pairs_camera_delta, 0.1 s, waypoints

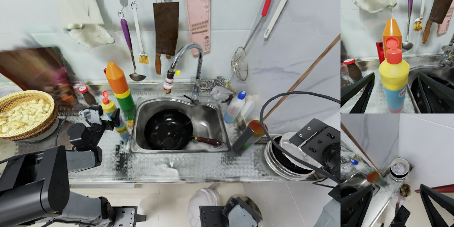R 368 79 322, 61 -1 79, 62 63 -47, 97. L -287 -18 653, 16 -78 60, 99 11 -12, 91. Camera 695, -2 -60 -80

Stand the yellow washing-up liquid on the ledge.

R: position x=+1 y=+0 z=+0 rotation rx=+0.0 ry=-0.1 rz=-0.3 grip=+1 | L: position x=-2 y=-15 z=+7 rotation rx=+1.5 ry=-1.0 rz=-0.7 grip=+1
